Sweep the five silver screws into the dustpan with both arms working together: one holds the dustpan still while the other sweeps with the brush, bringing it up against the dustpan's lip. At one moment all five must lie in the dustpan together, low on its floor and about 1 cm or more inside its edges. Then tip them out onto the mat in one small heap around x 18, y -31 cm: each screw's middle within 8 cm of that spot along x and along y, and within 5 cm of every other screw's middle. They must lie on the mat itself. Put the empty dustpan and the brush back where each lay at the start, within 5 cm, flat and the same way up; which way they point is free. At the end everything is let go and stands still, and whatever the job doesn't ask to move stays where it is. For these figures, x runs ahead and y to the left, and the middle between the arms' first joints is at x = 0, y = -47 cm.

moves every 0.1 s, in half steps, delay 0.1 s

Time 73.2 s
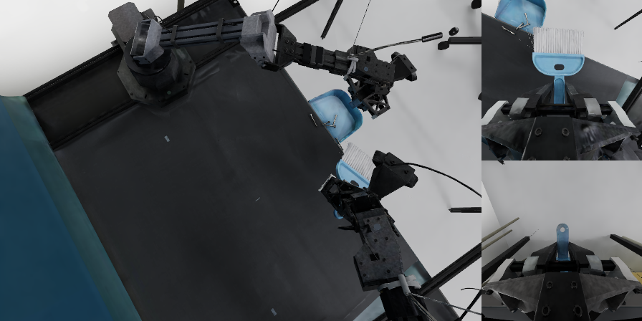C580 R589713338510599507552501414022 L559670261519595524580499440024

R498488477 L508522488494502501490
R498488477 L505518492
R498488477 L504516493
R498488477 L502512497
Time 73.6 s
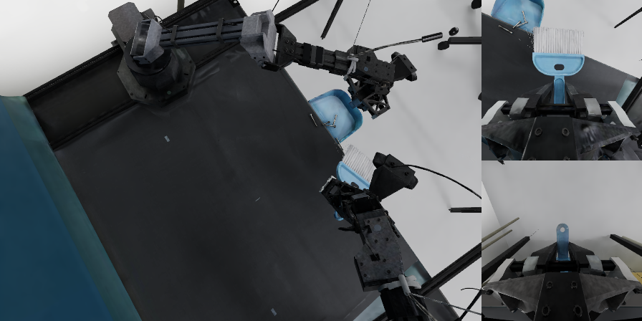C580 R589713338510599507552501414022 L560672260519595523580499440024

R498488477 L501512498
R498488477 L501508498
R498488477
R498488477
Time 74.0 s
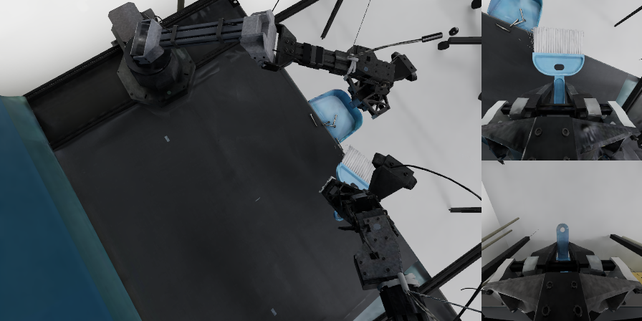C580 R589713338510599507552501414022 L560673260519596522580498439024

R498488477
R498488477
R498488477 L502498497495484504490
R498488477 L502494494492468509490
R498488477 L504490493489462510490
R498488477 L506486494489462510490
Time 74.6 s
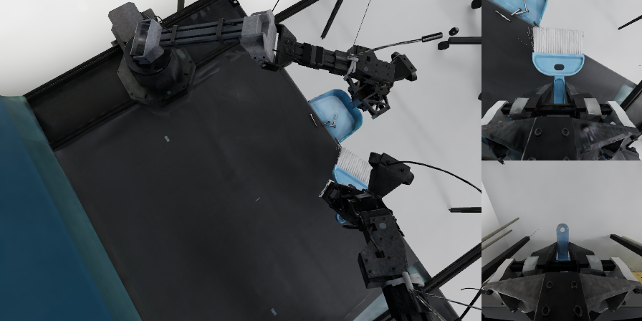C580 R589713338510599507552501414022 L560674259513597520587498451024

R498488477 L503484499490460508490
R498488477 L501482503490460508490
R498488477 L501486503488460507490
R498488477 L501490503487460506490
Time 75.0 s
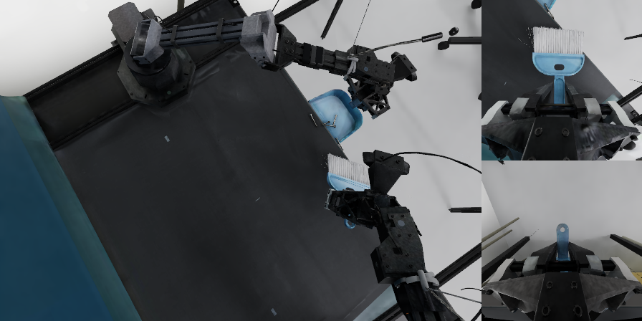C580 R589713338510599507552501414022 L561673256505599513597498476024

R498488477 L502496501486460503490
R498488477 L502496501486460503490
R498488477 L500494504493476503490
R498488477 L500492507499492502490
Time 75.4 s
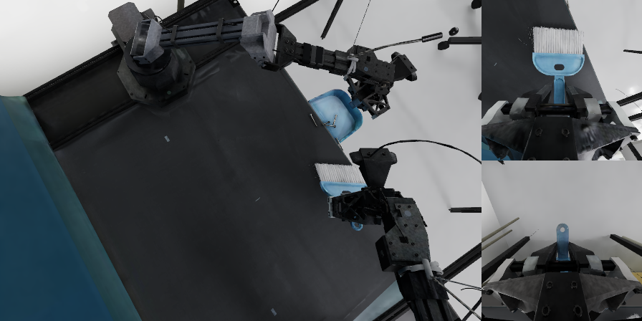C580 R589713338510599507552501414022 L562674255501600504600499502024

R498488477 L498490511
R498488477 L498490511
R498488477 L499490509
R498488477 L499490509
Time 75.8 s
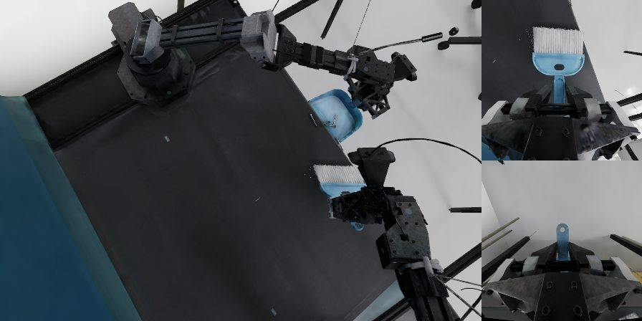C580 R589713338510599507552501414022 L562674255501600503600499503024

R498488477 L497492508
R498488477 L500494504
R498488477 L499496502
R498488477
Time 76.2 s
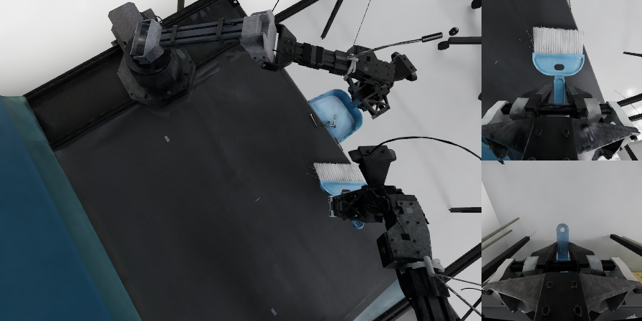C580 R589713338510599507552501414022 L562673256501600503600499503024

R498488477
R498488477 L527496510501488498490
R498488477 L555494521501478498490
R498488477 L550496518499486497490
R498488477 L557502518498486496490
R498488477 L561500523498478496490
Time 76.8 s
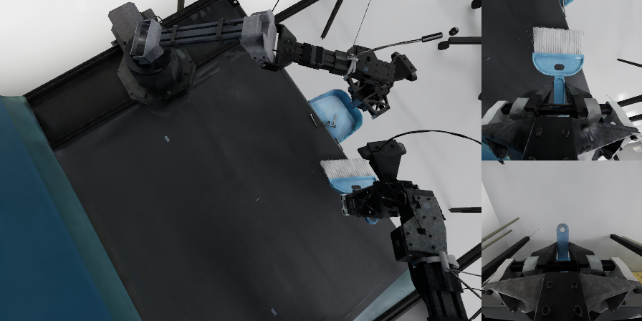C580 R589713338510599507552501414022 L570672259501600504599498514024

R498488477 L546502517499484497490
R498488477 L555500518499486497490
R498488477 L561500523499478497490
R498488477 L546502517499484497490
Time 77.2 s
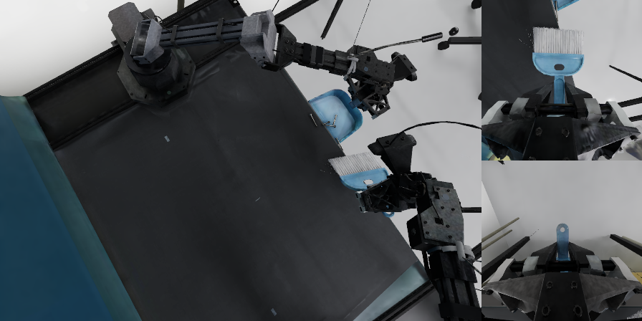C580 R589713338510599507552501414022 L579672263502600505596497527024

R498488477 L555502518499484497490
R498488477 L561502527498478499490
R498488477 L544504521498484499490
R498488477 L550506522498486499490
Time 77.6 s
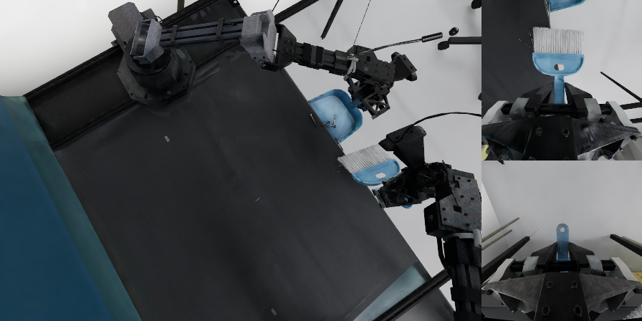C580 R589713338510599507552501414022 L588672267503600505592495539024

R498488477 L557508529500480500490
R498488477 L541506524500484500490
R498488477 L547506523500486500490
R497488479 L548506526500484500490
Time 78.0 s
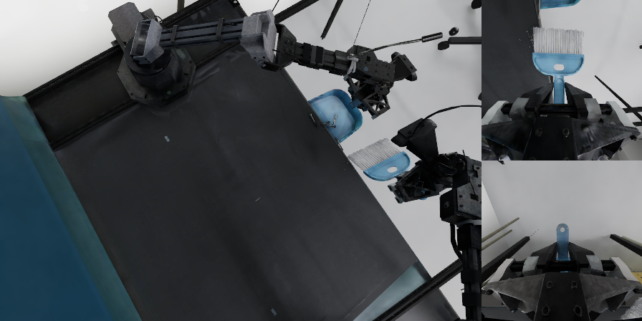C580 R589713338510599507552501414022 L597673271503600505587495549024

R498488477 L543506525500484500490
R498488477 L527512513499494502490
R498488477 L510520506
R498488477 L500522504
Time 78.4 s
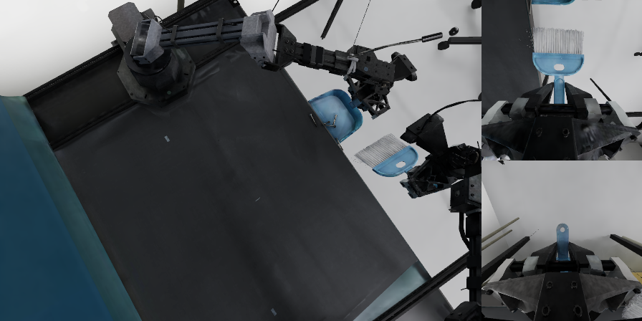C580 R589713338510599507552501414022 L604675275503600504583495555024

R497488479 L496524502
R498488477 L496518502
R498488477 L492520497
R498488477 L491524496
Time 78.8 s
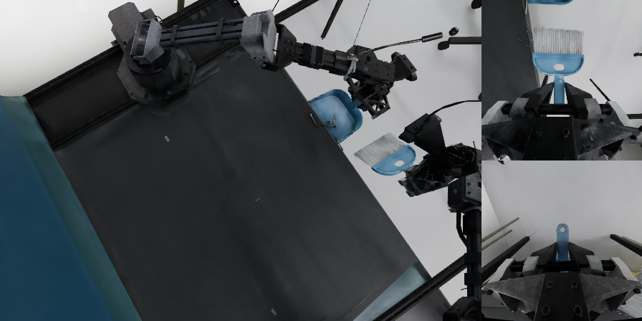C580 R589713338510599507552501414022 L604677276503600505583495555024

R498488477 L492524495
R498488477 L484518495
R497488479 L479512496
R498488477 L473508497
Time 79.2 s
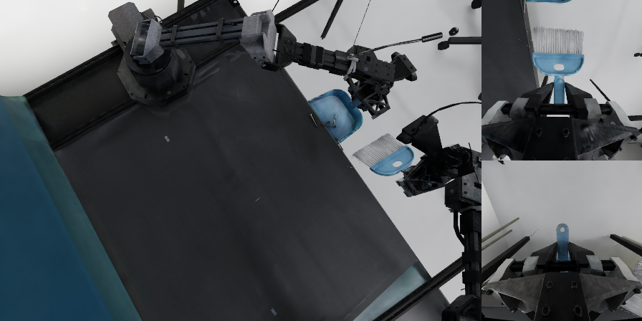C580 R589713338510599507552501414022 L604679276503600505583495555024

R498488477 L473508497
R498488477 L481506497
R498488477 L486504496
R498488477 L489502495
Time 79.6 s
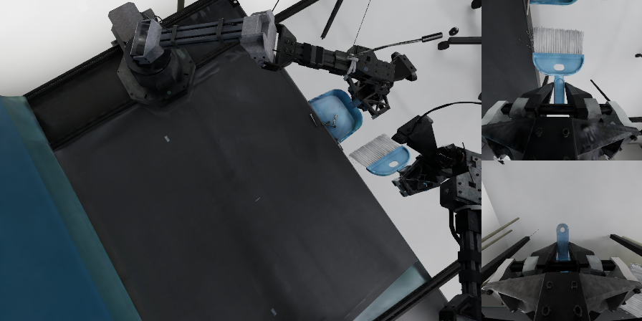C580 R589713338510599507552501414022 L602680276503600505583495556024

R498488477 L489502495
R498488477 L491498499
R497488479 L493496500
R498488477 L497496501
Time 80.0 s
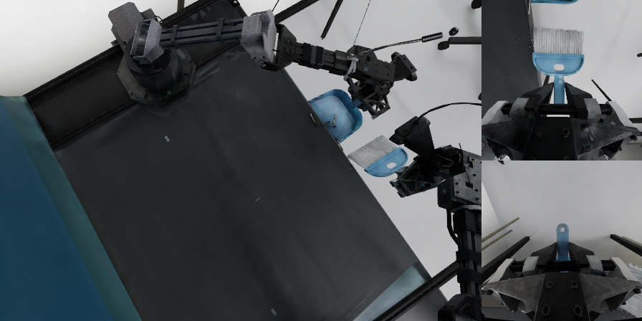C580 R589713338510599507552501414022 L601681275502600504583496556024

R498488477 L499496502
R498488477 L500496500
R498488477 L500496500
R498488477 L502494501
R498488477 L502494501
R497488479 L502496501
R498488477
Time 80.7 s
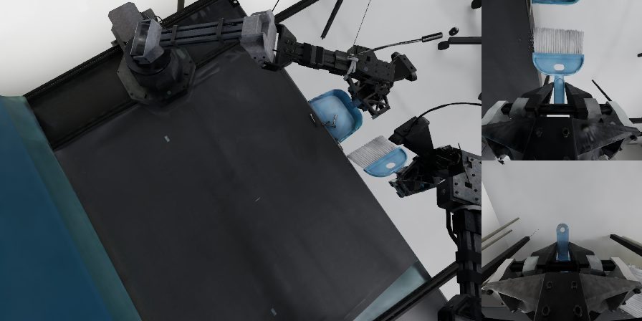C580 R589713338510599507552501414022 L601681275502600504583496555024

R498488477
R497488479
R498488477
R498488477 L494498506
R498488477 L488498511
R498488477 L482500517501504498490
R498488477 L479498522501504498490
R498488477 L479502522500506500490
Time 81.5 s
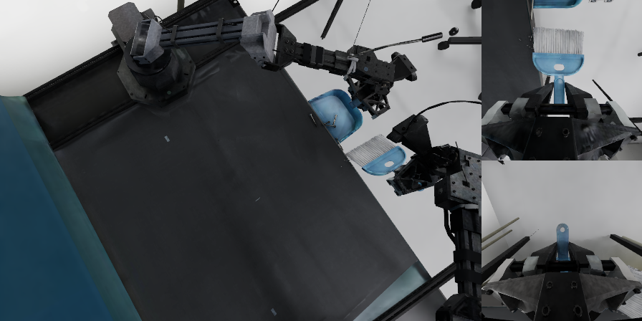C580 R589713338510599507552501414022 L599680277502600504584496554024

R498488477 L479506518500508500490
R498488477 L480512516498508499490
R498488477 L480514516497508501490
R498488477 L484510511497506501490
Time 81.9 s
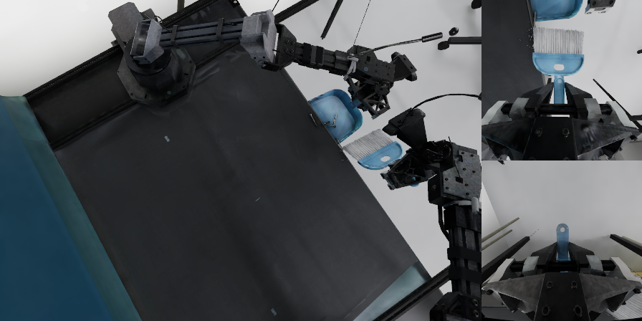C580 R589713338510599507552501414022 L595678279503600506587495549024

R498488477 L489508502497506501490
R497488479 L494504498497508501490
R497488479 L495498497498508499490
R498488477 L493496496498508499490
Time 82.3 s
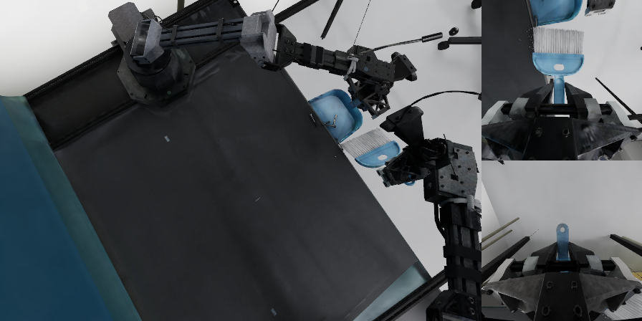C580 R589713338510599507552501414022 L593678280503600505589495545024

R497488479 L490492494500508500490
R498488477 L488490492500508500490
R498488477 L490488494500508500490
R498488477 L492494495
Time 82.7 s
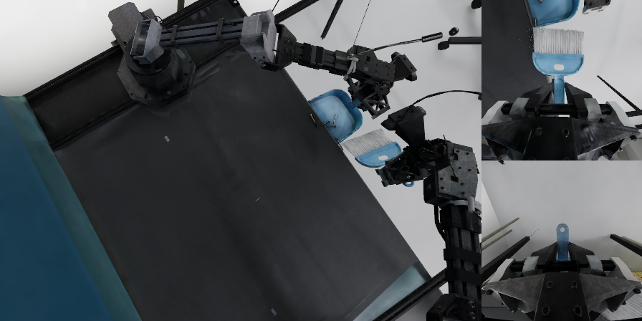C580 R589713338510599507552501414022 L592676279503600505592495540024

R498488477 L495498497
R498488477 L497502498
R498488477 L497504498
R498488477
R498488477 L497504498
R498488477
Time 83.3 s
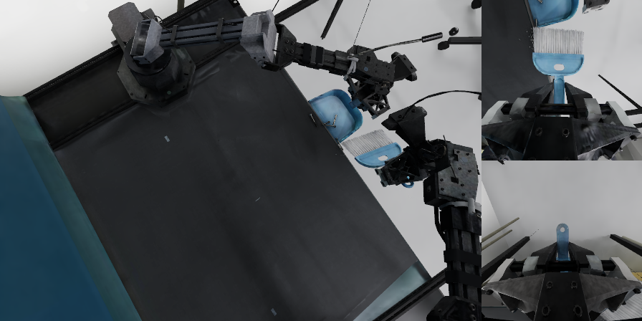C580 R589713338510599507552501414022 L592676278503600505592495539024

R498488477
R499488480
R497488479
R498488477
R497488479
R497488479 L521500497500488500490
R497488479 L539498494500478500490
R497488479 L553496491500472500490
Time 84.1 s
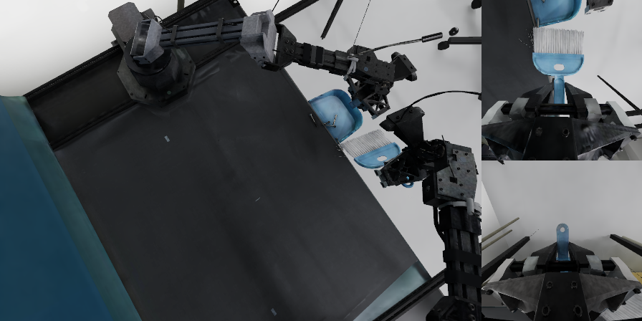C580 R589713338510599507552501414022 L592676278503600504590495544024

R497488479 L563496491500476500490
R498488477 L547496497502484501490
R498488477 L529508502502490501490
R498488477 L519522503502492501490
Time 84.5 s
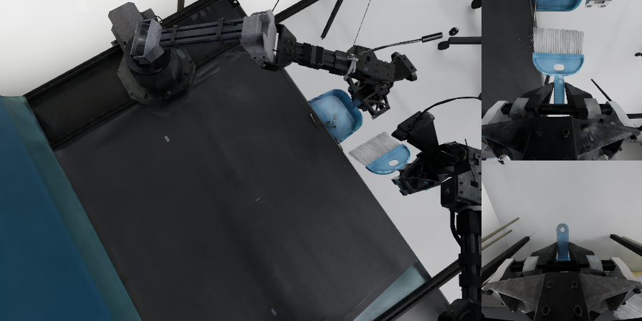C580 R589713338510599507552501414022 L600675276503600505583495555024

R498488477 L511522505500494500490
R498488477 L509530501499496502490
R498488477 L507538497496496502490
R497488479 L507540497
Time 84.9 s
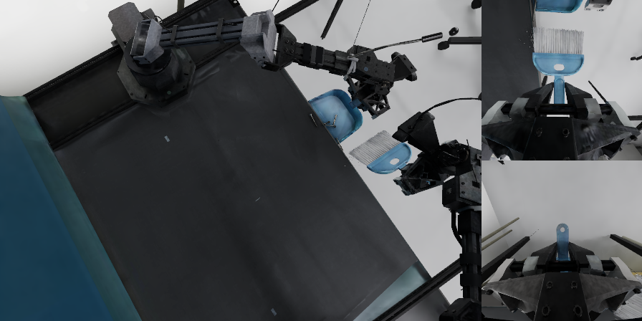C580 R589713338510599507552501414022 L601676277503600507581494559024

R497488479 L505536496496498502490
R497488479 L500528493
R498488477 L495524492
R497488479 L491518492
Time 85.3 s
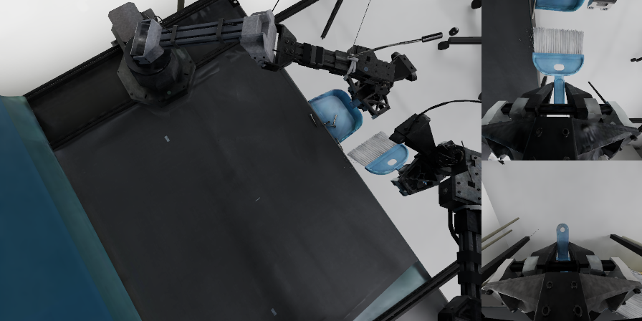C580 R589713338510599507552501414022 L601679277503600506580494559024

R498488477 L488514492
R498488477 L491510496
R498488477 L491508499
R498488477 L490508501
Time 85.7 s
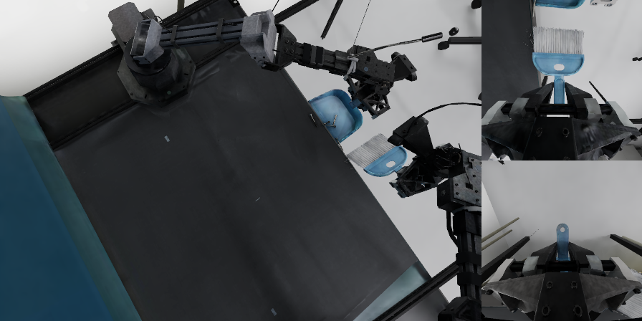C580 R589713338510599507552501414022 L600680276503600506581494559024

R498488477 L491508499
R497488479 L491508499
R498488477 L491508499
R497488479 L493506500
R498488477 L493506500
R497488479 L493506500
R498488477 L493506500
R498488477 L492504502
R497488479 L505504503
R497488479 L515504507499502502490
R497488479 L516504508
R497488479 L515512507
R497488479 L517516504
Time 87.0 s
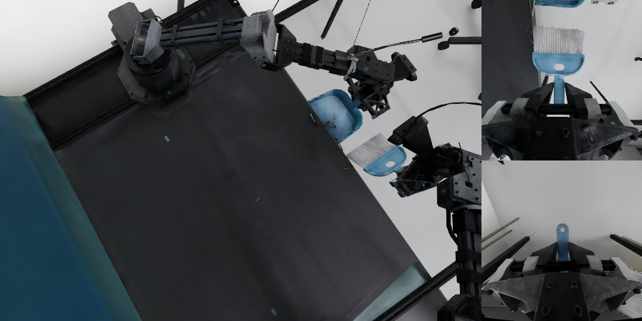C580 R589713338510599507552501414022 L601681276502600505581496559024

R497488479 L517520504
R497488479 L518520502
R497488479 L516512501
R497488479 L514508500
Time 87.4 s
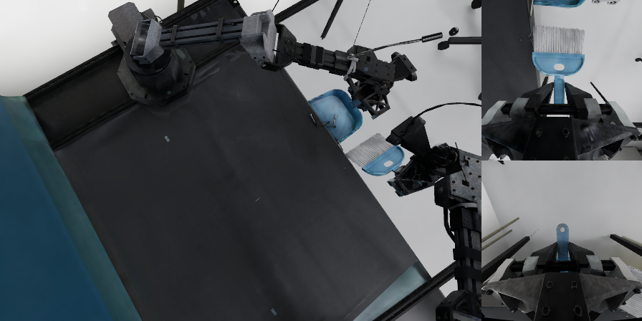C580 R589713338510599507552501414022 L601683277501600505581496559024

R497488479 L508504498
R497488479 L502504497
R497488479 L504504498
R498488477 L504502498
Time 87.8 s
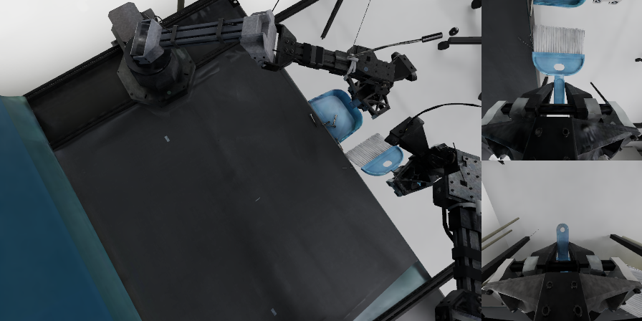C580 R589713338510599507552501414022 L600684277502600505581496559024

R497488479 L503500499
R498488477 L504500500
R497488479 L506498499
R497488479 L504498500
R498488477 L504498500
R498488477 L504500498
R498488477
R498488477
R497488479
R497488479
R497488479
R497488479
R497488479
R497488479
R497488479
R497488479
R497488479 L496500507
R497488479 L491498513500504500490
R497488479 L484498521500506500490
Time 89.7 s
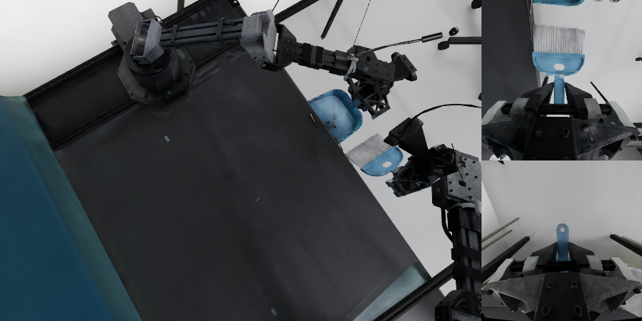C580 R589713338510599507552501414022 L600684276502600505581496558024

R497488479 L480498528501506498490
R497488479 L479502529501506498490
R497488479 L480504528
R497488479 L485498519500504500490
